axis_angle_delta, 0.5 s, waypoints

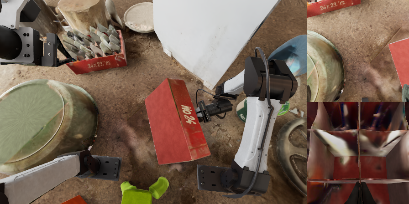R 248 -130 162, -29 93 -23, -95 -30 -2, 2. L 267 297 534, 45 0 -89, 1 -100 0, 98. Camera 55 -2 789, 38 7 -92, 8 -100 -4

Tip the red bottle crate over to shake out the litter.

right position: -1.4 0.0 0.0; rotation: 0.71 0.68 -0.19 4.6; gripper: 0.0
left position: 0.0 0.0 0.0
